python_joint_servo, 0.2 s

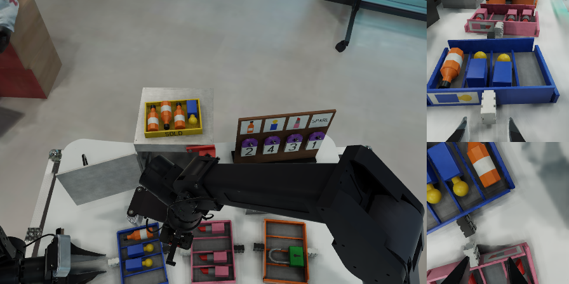R joints 54 117 79 -37 0 -19, 247 48 81, 10 21 -97, 96 -28 4, 29. L joints 23 131 34 -25 68 125, 199 216 23, 18 -93 -31, -98 -19 1, 30. Camera -28 -5 780, 57 -3 -82, -4 -100 1
right.servo_j([0.943, 2.042, 1.375, -0.640, -0.003, -0.336])
right.gripper.move(0.029)
left.servo_j([0.398, 2.281, 0.602, -0.429, 1.188, 2.185])
left.gripper.move(0.030)

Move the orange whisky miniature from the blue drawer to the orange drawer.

right.servo_j([0.939, 2.207, 1.597, -0.713, -0.142, -0.672])
right.gripper.move(0.028)
